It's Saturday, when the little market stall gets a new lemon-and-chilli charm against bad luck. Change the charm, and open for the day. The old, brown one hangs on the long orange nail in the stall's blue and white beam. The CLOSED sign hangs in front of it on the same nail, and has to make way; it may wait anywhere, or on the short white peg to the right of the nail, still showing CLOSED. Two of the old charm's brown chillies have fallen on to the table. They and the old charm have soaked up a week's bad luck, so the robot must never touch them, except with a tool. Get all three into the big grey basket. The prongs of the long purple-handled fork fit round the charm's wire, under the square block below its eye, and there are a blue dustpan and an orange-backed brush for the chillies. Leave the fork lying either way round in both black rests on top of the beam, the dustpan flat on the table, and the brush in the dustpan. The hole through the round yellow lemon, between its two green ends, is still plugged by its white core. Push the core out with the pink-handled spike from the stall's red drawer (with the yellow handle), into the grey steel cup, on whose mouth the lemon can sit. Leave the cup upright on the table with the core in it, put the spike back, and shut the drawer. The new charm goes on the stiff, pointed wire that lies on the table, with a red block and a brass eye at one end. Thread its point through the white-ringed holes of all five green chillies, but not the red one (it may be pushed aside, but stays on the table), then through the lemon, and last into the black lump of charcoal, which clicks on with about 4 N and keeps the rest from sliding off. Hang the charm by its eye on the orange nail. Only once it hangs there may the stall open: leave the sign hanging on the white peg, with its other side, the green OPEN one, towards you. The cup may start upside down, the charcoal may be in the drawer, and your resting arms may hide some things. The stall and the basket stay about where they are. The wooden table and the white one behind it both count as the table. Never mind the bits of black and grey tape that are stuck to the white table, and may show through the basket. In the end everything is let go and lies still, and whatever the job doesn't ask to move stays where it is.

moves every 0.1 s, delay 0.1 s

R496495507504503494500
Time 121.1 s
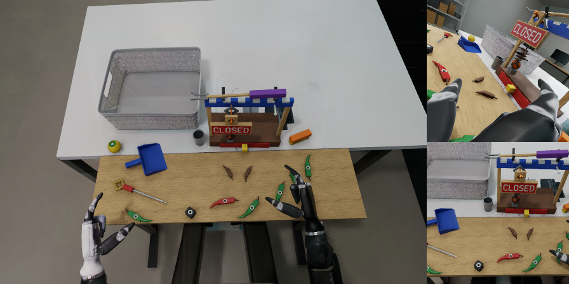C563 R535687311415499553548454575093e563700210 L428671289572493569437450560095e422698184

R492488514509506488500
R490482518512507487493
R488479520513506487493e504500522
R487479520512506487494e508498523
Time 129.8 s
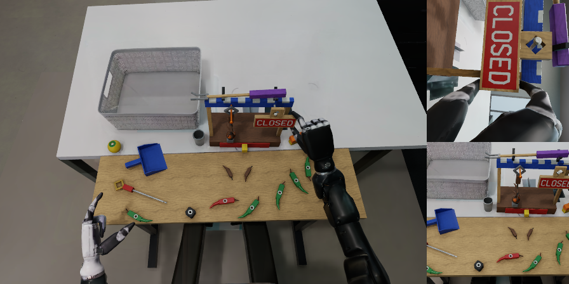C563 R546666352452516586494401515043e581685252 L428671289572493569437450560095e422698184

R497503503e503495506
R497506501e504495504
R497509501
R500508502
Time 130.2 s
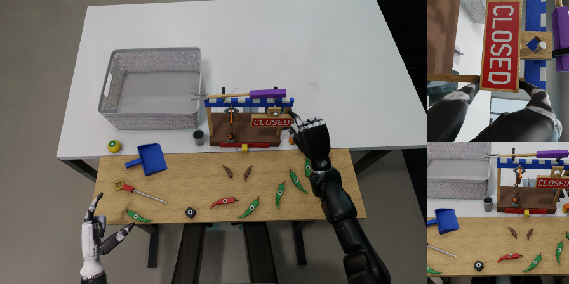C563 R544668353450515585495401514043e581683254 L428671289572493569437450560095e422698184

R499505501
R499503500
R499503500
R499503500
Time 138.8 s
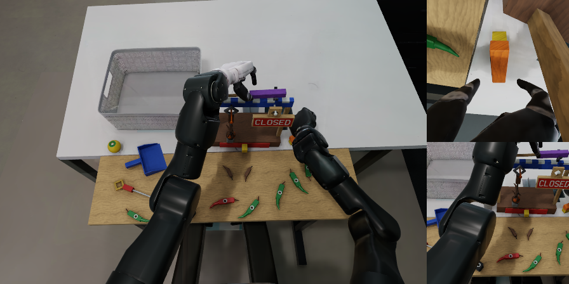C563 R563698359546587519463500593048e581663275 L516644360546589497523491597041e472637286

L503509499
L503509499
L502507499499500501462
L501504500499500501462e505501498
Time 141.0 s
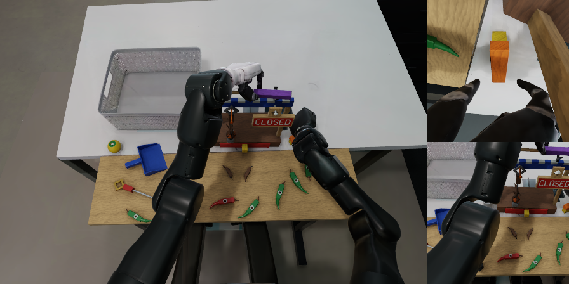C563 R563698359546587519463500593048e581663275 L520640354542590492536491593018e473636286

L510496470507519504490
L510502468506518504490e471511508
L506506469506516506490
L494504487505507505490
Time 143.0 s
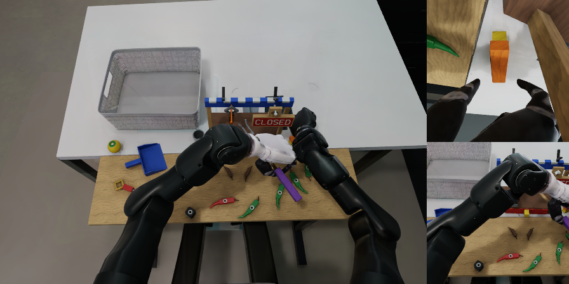C563 R563698359546587519463500593048e581663275 L532668310515595474594495533018e453653286

L493521499
L495512500500501501490
L496507502
L495502507
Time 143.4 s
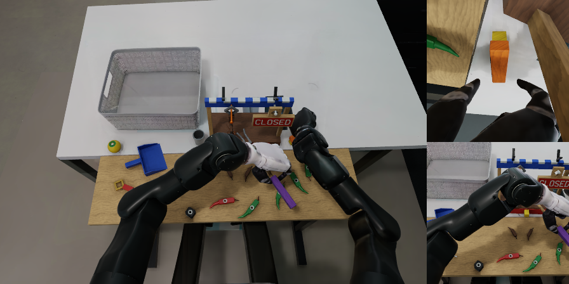C563 R563698359546587519463500593048e581663275 L530677309513595471595497532018e449655286

L495500508e491489505
L496499507e490488506
L494499509502500500490
L496496508
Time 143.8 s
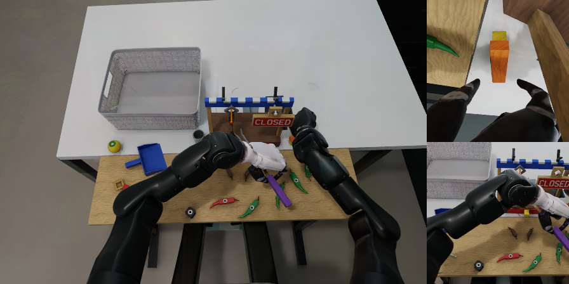C563 R563698359546587519463500593048e581663275 L528679311513595470595497532018e446653287

L497497506
L498497505
L499496503
L501495501e498491503
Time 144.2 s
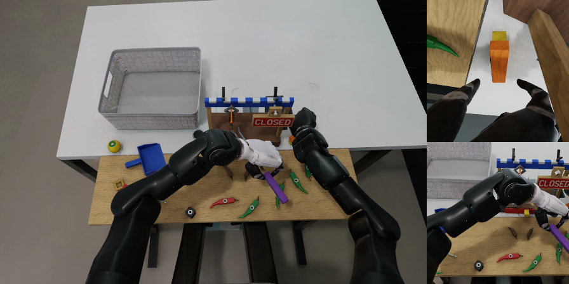C563 R563698359546587519463500593048e581663275 L526680313513595470594497533018e445653287

L502494500e499492503
L500494502
L501494502
L501495501
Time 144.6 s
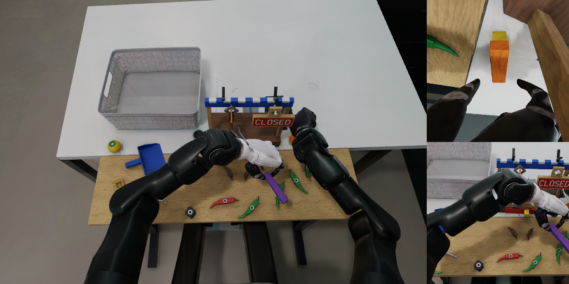C563 R563698359546587519463500593048e581663275 L526680313514595470595497532018e445652287

L501496500
L500498500
hold
hold
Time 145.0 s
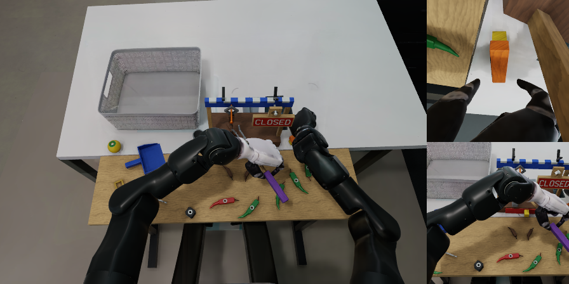C563 R563698359546587519463500593048e581663275 L526679314513595471595496532018e445651287

hold
L496499509500499499490
L491498518500498498490
L487498522
L487496521500499498490
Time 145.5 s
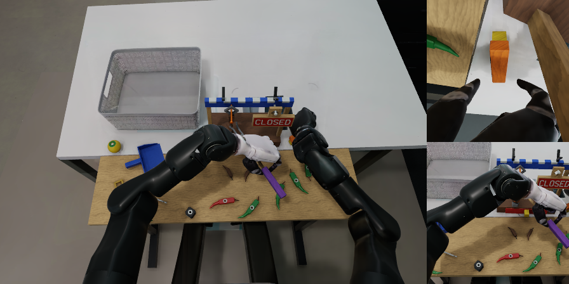C563 R563698359546587519463500593048e581663275 L524679318515595472594495533018e444650288

L492496514
L493494512
L493491512
L495485509
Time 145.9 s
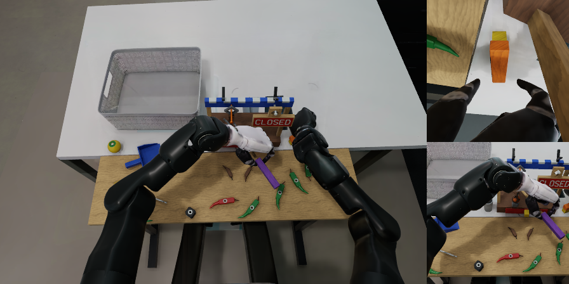C563 R563698359546587519463500593048e581663275 L521677323517594472594494534018e443647289

L497480503e496482505
L499486500e496487504
L498494502
hold
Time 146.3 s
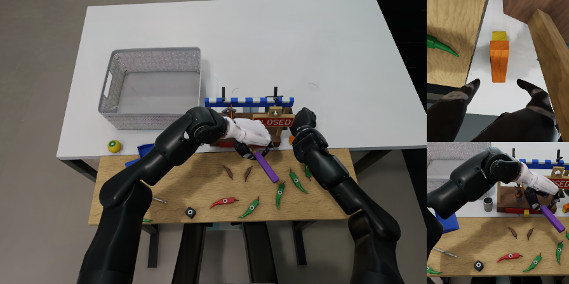C563 R563698359546587519463500593048e581663275 L520672325517594472594493534018e443643290

hold
hold
hold
hold
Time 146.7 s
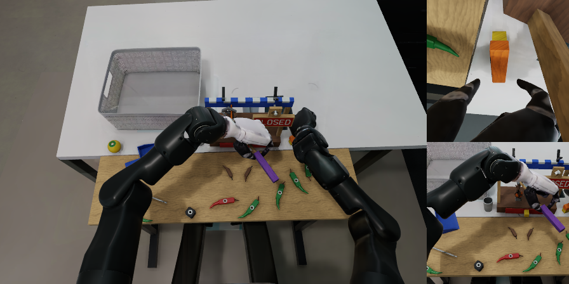C563 R563698359546587519463500593048e581663275 L520672325517594472594493534018e443643290

hold
hold
hold
hold
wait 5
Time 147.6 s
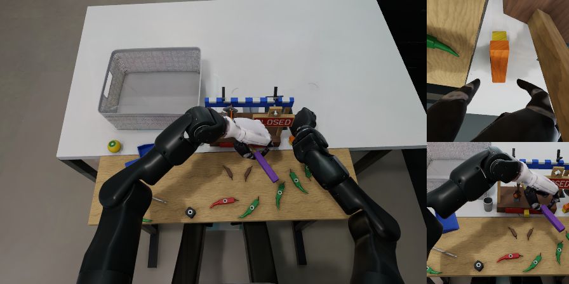C563 R563698359546587519463500593048e581663275 L520672325517594472594493534018e443643290

hold
hold
hold
hold
hold
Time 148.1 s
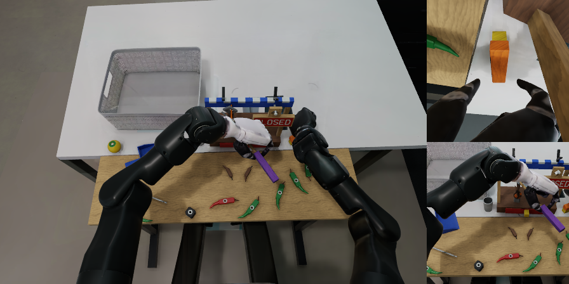C563 R563698359546587519463500593048e581663275 L520672325517594472594493534018e442643290

hold
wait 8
L499501492500500501490
L499502483
L497503478
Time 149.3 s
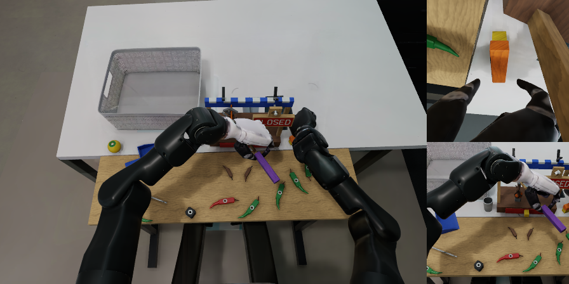C563 R563698359546587519463500593048e581663275 L521671323517595472594493534018e441643290

L495506477500500502490
L495505478
L496504478
L495502474
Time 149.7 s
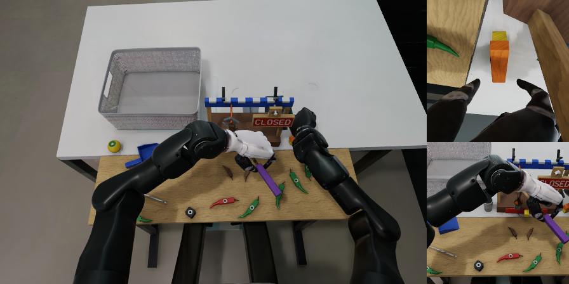C563 R563698359546587519463500593048e581663275 L520671314517595473594493534018e437646289

L494500469500499501490
L487490491501493500490
L479481515502488500490
L474476531503485500490e480480503
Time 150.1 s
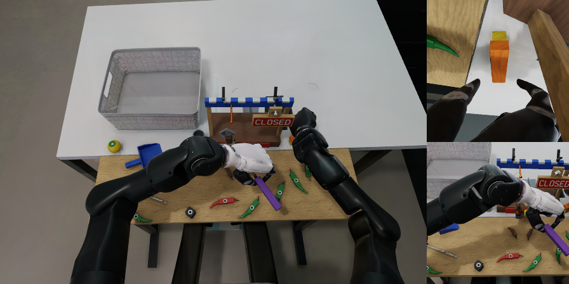C563 R563698359546587519463500593048e581663275 L518668307518595473592494539018e432648288

L475472534503485500490e482477504
L476471535504485500490
L477470535504485500490
L478471536503485500490
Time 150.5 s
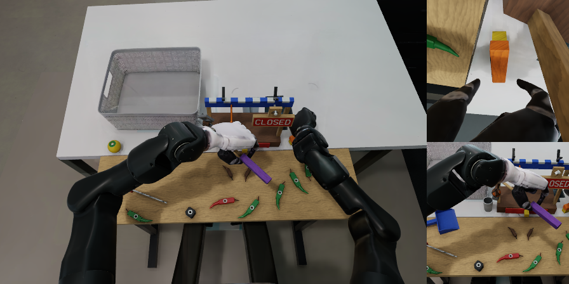C563 R563698359546587519463500593048e581663275 L509659320523595481582492557018e426641289

L479471538503485499490
L482471540504486499490
L484472541504487499490
L488475538503488499490
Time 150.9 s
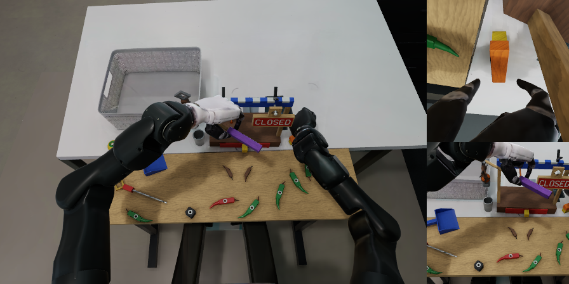C563 R563698359546587519463500593048e581663275 L501649334527596489569489572018e424633290

L490476535503490498490
L494481528503493498490
L494485529503492499490
L495488532503491499490
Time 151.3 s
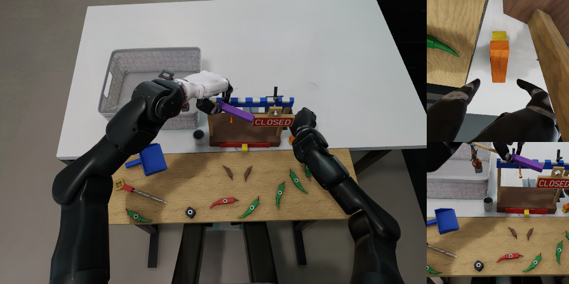C563 R563698359546587519463500593048e581663275 L496641348531595496557485581018e426627291

L497489528503493499490
L497494528503493499490
L496499532503492498490e520501503
L496502529502493498490e520502502
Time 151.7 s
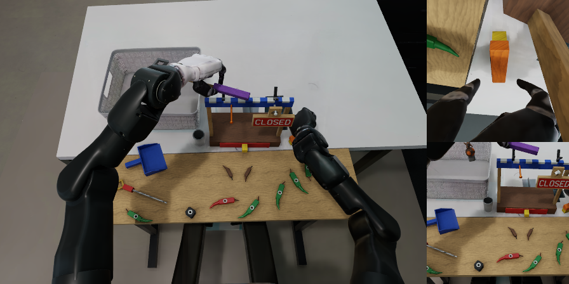C563 R563698359546587519463500593048e581663275 L493638360532595504546481586018e431624292

L498509526501493498490
L495513529501492499490
L495512525501493499490
L494514524502492499490
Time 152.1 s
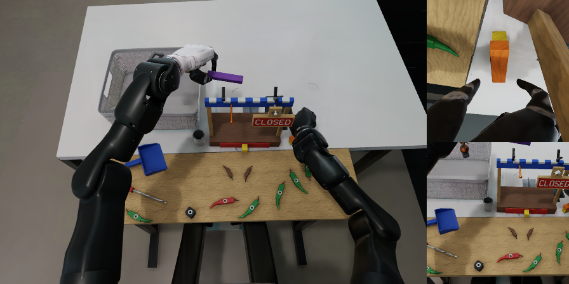C563 R563698359546587519463500593048e581663275 L489641372534593510535478591018e437624293

L493517526503492498490
L494517521501493498490
L498526511500496495490
L502532504501499491490
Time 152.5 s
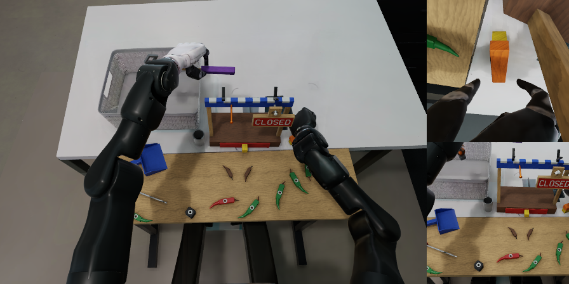C563 R563698359546587519463500593048e581663275 L485646382536592517523473594018e442626293

L502531500500500492490
L498540498498500492490
L500542498500501490490
L501532497500501492490
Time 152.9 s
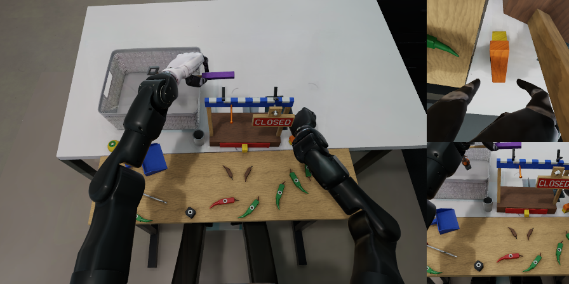C563 R563698359546587519463500593048e581663275 L485656383547586520519468593018e441634292

L500537496498500491490
L500540497500501489490
L501532497499501492490
L497521497500499489490
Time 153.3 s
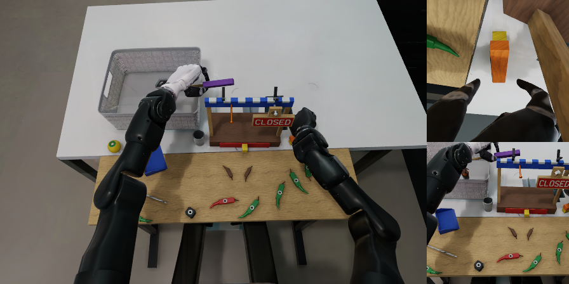C563 R563698359546587519463500593048e581663275 L484668383557579521515465592018e440643290

L495506498505498484490
L488504498506499486490
L479509499504498491490
L475511500503497496490
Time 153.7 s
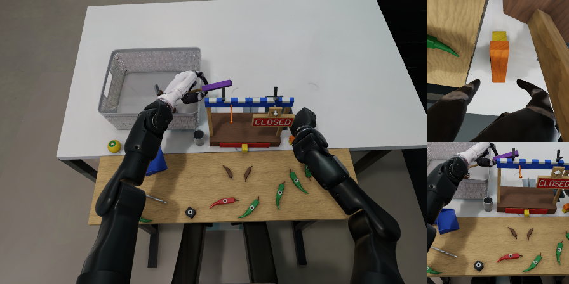C563 R563698359546587519463500593048e581663275 L483669383570566526507457590018e438649288

L479509500503498498490
L483508500
L490505499
L491503500501499500490
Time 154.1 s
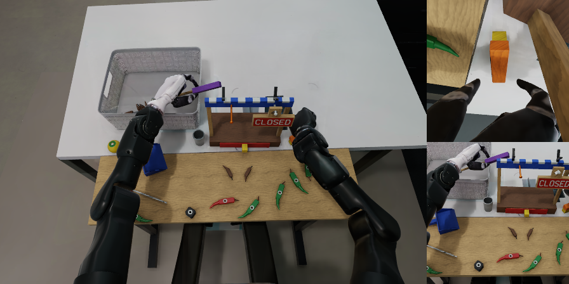C563 R563698359546587519463500593048e581663275 L476671383571563530504453588018e434652287

L492503500
L491505500501500500490
L491504500
L491504500501499500490
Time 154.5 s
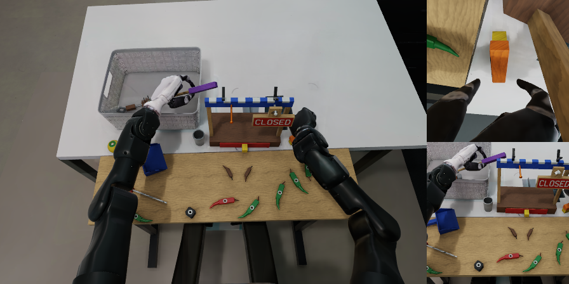C563 R563698359546587519463500593048e581663275 L473672383572562531503452588018e433652286

L492503500
L494504499501500500490
L497503499
L499503499
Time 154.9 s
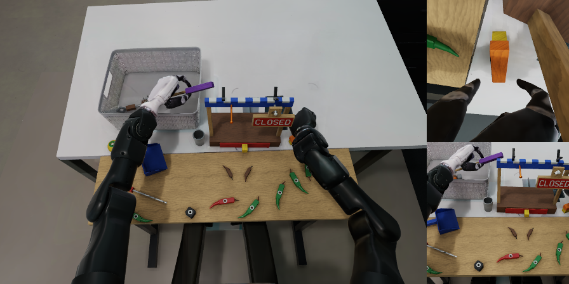C563 R563698359546587519463500593048e581663275 L471672383571562533502451587018e432652286

L500502499
L500502499
L499503499
L500502499
hold
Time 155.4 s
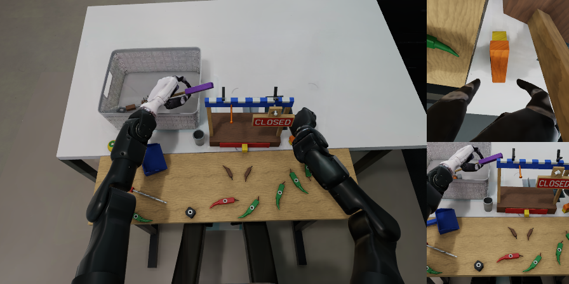C563 R563698359546587519463500593048e581663275 L471673383571562533502451587017e432653286

hold
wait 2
L509496499499501500490
L519492499497501500490
L526488498495502501490
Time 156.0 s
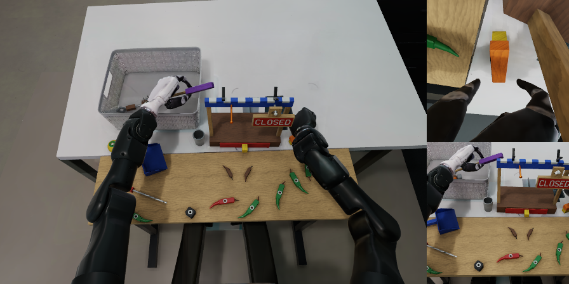C563 R563698359546587519463500593048e581663275 L471672383571562533502451587017e432653286

L530487497495503501490
L531475497495504504490
L528468498494504507490
L522459499496504511490
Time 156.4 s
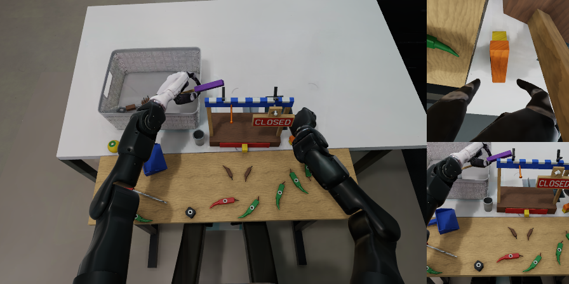C563 R563698359546587519463500593048e581663275 L479668382569568525506460592017e434649288

L517455500496504513490
L511468500499502508490
L506481502501501503490
L503497500
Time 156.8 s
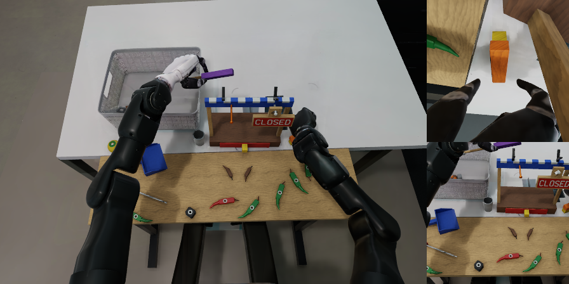C563 R563698359546587519463500593048e581663275 L485654383561577520514464592017e437639291

L501502499
L503501498
L503501498
L502501499
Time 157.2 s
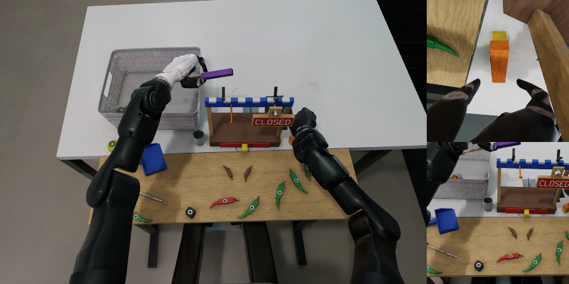C563 R563698359546587519463500593048e581663275 L484655383560577520514466593017e437638291

L502500499
L502500499
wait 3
L514484495498500503490
L529468491496500506490
L541457485497502507490
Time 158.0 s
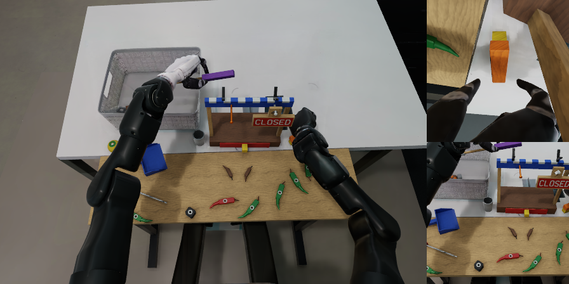C563 R563698359546587519463500593048e581663275 L487654381557580516514471595017e439636291

L545456480498502507490
L539468477499502505490
L534478476500502504490
L528486477499501504490
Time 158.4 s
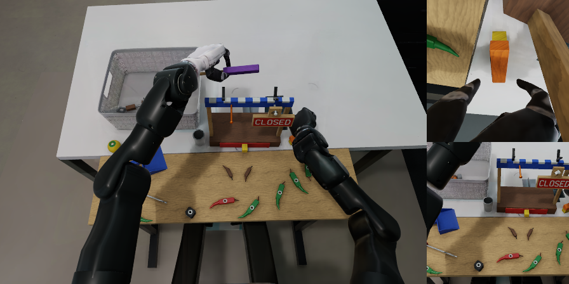C563 R563698359546587519463500593048e581663275 L501640374549586513519475595017e447629292

L535496473496502498490
L537503472496503497490
L530504477496502498490
L523503482497502498490
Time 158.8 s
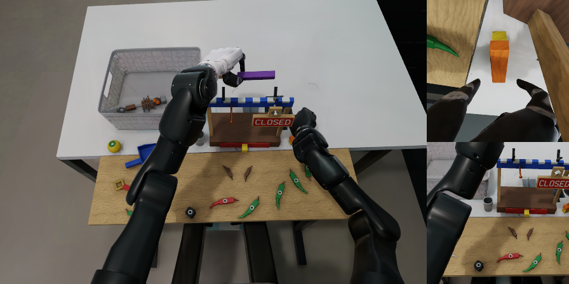C563 R563698359546587519463500593047e581663275 L510637365545589511520478595017e460635290

L515501488
L508506493
L503511496
L502513497e511511494
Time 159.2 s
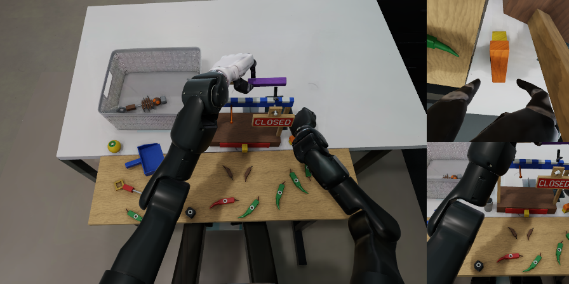C563 R563698359546587519463500593047e581663275 L516637361546588509522478595017e466638288

L501512499498499500490e513510493
L505511496
L505510496
L502510498
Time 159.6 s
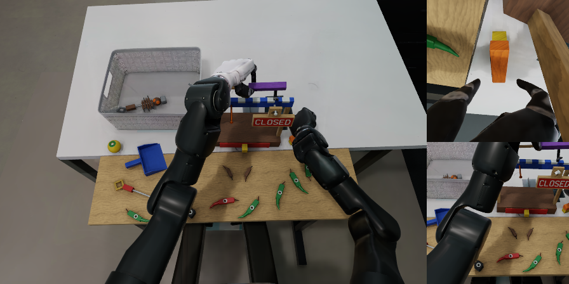C563 R563698359546587519463500593047e581663275 L517641360546588509521480596017e469641286

L500508499
L500505500e506505496
L499502501e506503497
L502501499
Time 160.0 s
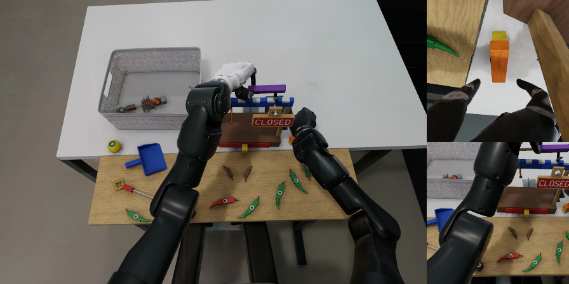C563 R563698359546587519463500593047e581663275 L517643360546588509521480596017e470643285

L501502499
hold
hold
hold
